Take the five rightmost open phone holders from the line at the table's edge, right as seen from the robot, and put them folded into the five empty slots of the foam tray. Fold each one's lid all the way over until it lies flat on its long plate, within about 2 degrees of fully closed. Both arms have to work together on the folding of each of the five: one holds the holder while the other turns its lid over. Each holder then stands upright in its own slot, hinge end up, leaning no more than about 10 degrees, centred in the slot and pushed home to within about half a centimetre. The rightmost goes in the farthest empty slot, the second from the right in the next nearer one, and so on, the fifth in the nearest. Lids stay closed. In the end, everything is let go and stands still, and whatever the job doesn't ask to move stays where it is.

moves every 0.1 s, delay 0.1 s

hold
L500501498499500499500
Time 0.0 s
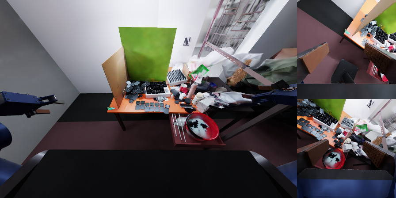C547 R625571332500561579587461529075 L377588320501583556583468546075 E500547

L501502497497500499500
L503501498496500498500
L504501497495501497500
L504501496494501497500
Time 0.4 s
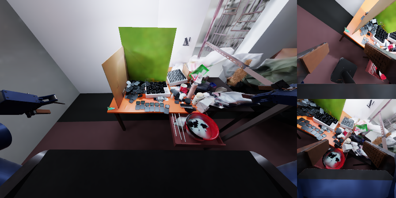C547 R625571332500561579587461529075 L378588319505585552582467547075 E500547

L506502494493500496500
L509501494492500495500
L511501493490500494500
L514501492488499493500
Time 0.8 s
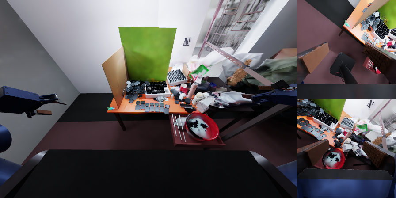C547 R625571332500561579587461529075 L383588317512590541578466552075 E500547

L517501492486498492500
L520500491484498492500
L523500490482497492500
L528500490481496491500
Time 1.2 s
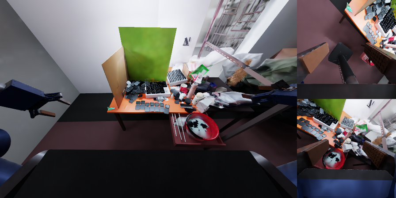C547 R625571332500561579588461529075 L392587313524595520571469563075 E500547

L531500492479494490500
L535500492476493490500
L540500492474491490500
L543500493472489491500
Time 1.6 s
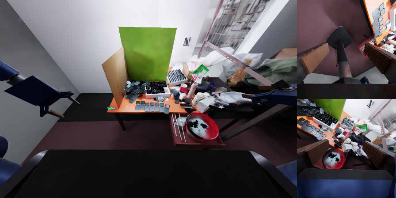C547 R625571332500561579588461529075 L408586310539592491558483580075 E500547

L546501494470488491500
L550502498469487492500
L552504500466486493500
L555506502464485493500
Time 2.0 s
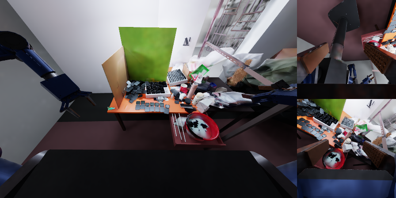C547 R625571332500561579588461529075 L430585309556573461539519590075 E500547

L556509505463484495500
L557513507460483497500
L558518509459483498500
L559523510458483499500
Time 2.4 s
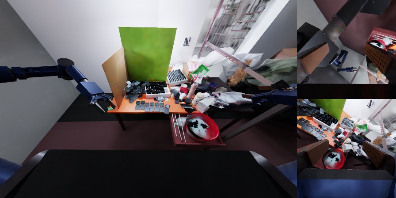C547 R625571332500561579588461529075 L456589314573540444518568572075 E500547

L557527512457483500500
L555532512457484501500
L553538512456484502500
L552544508455485502500
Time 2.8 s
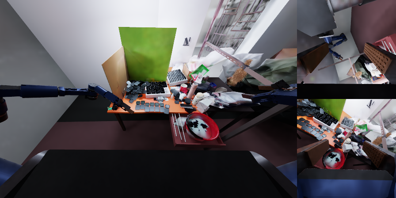C547 R625571332500561579588461529075 L481602321587505451503599516075 E500547

L550548505455486502500
L547552502455487502500
L544555497456487503500
L540556494457488503500
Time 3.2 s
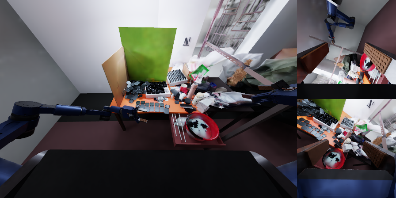C547 R625571332500561579588461529075 L502624324596484476502586450075 E500547

L537555489457489501500
L535555484458489501500
L532553479460490501500
L530551475463492501500
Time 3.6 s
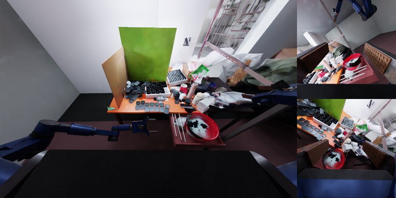C547 R625571332500561579588461529075 L517648319598480505512539409075 E500547

L527547473465492500500
L524541472467492500500
L522537471470493500500
L519532471473493499500
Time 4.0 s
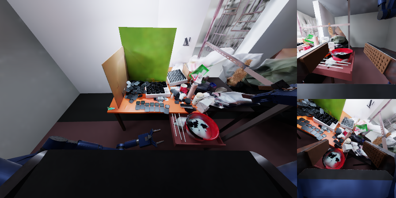C547 R625571332500561579588461529075 L528666308596488524523490403075 E500547

L517527473476494499500
L515523475480495499500
L512518479483496499500
L509513483486497500500
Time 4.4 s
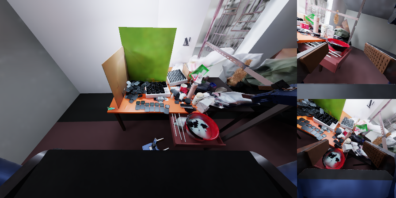C547 R625571332500561579588461529075 L535677298594496534530460414075 E500547

L505509488491497500500
L503505492495498500500
L501502496
hold
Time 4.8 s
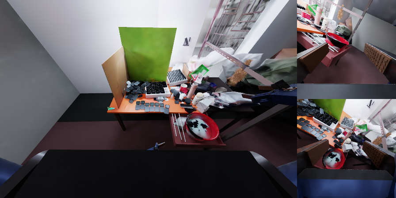C547 R625571332500561579588461529075 L537679294593500537532452419075 E500547

L498501500
L499501500
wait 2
R501500500
R506499502500501498500
R512497504500501496500
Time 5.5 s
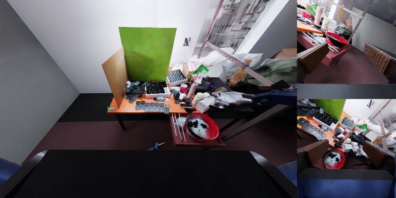C547 R626571332501561580587461529075 L537679294593500537532452419075 E500547

R517496505499502494500
R520494507499502492500
R524493509498501489500
R525491512498501488500
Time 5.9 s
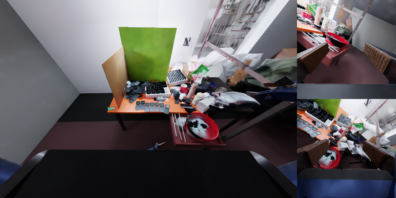C547 R634568336510561579583451527075 L537679294593500537532452419075 E500547

R524490515498501487500
R521490518497499485500
R516491522496497485500
R511494527496495485500
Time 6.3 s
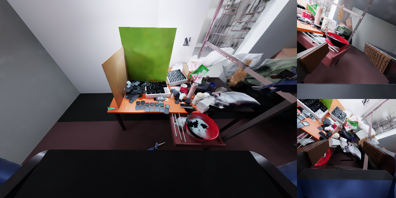C547 R643563344521560577571436530075 L537679294593500537532452419075 E500547

R504499531495493485500
R497507534493492486500
R488516537492490486500
R480527538491487488500
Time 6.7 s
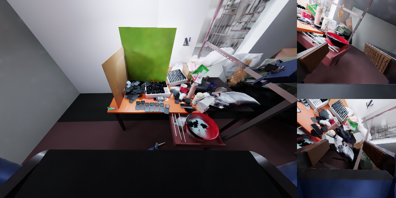C547 R642565359524561575552426543075 L537679294593500537532452419075 E500547

R473540537490486491500
R467553534489486493500
R461567527488485495500
R455577518487484498500
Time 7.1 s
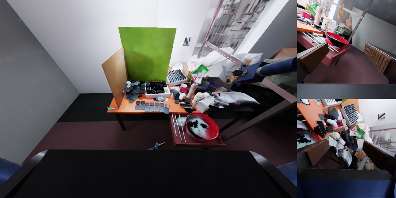C547 R627586375514570570532430563075 L537679294593500537532452419075 E500547

R452586508486485501500
R450593497485486503500
R449596484485487505500
R449595473485488507500
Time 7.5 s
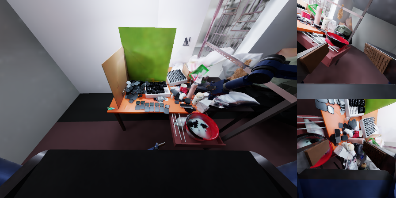C547 R605624375496583556520446582075 L537679294593500537532452419075 E500547

R450591462485490508500
R452585454486492509500
R455577449486493510500
R458568446487495510500
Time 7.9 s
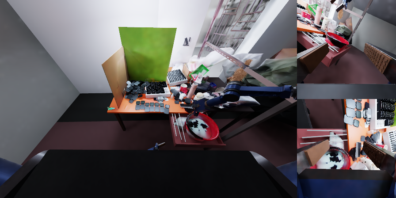C547 R584660357477590536515467593075 L537679294593500537532452419075 E500547

R462557447489497509500
R466547450490497508500
R471536457491498507500
R477527465493500506500
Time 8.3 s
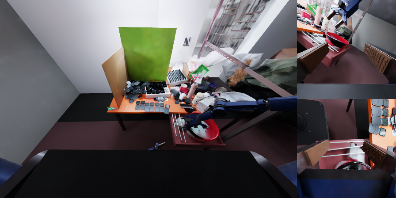C547 R569680336464591521515483597075 L537679294593500537532452419075 E500547

R484519474495500505500
R491510485498499503500
R498504495
hold
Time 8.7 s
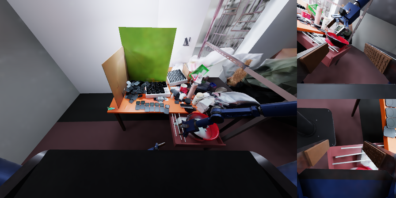C547 R564685329460590517516488598075 L537679294593500537532452419075 E500547

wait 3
B505499502
B510497504
B514496504
B517494505
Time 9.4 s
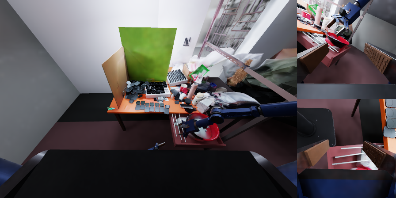C547 R564685330459590517516488598075 L537679295593500537533452419075 E500547

B518493505
B518493505
B518493505
B518493505
